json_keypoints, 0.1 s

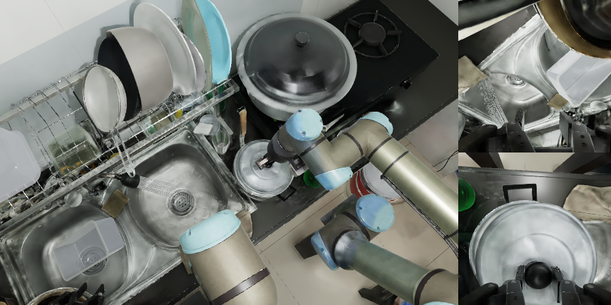R 307 -75 235, 15 13 -98, -3 99 13, 35. L 286 538 230, 44 -47 -76, 67 74 -8, 45. Camera 75 230 1264, 29 -20 -93, -57 -82 0
{"right": {"points": [289.1, -90.2, 352.3, 307.5, -101.8, 231.1, 306.1, -47.4, 238.1]}, "left": {"points": [233.2, 594.9, 321.4, 307.7, 562.3, 227.3, 264.1, 513.8, 232.3]}}

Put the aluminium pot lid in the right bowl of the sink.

{"right": {"points": [287.9, -84.4, 356.0, 306.1, -78.9, 237.1, 305.6, -58.7, 239.7]}, "left": {"points": [233.2, 594.9, 321.4, 307.5, 562.1, 227.3, 264.3, 514.0, 232.3]}}
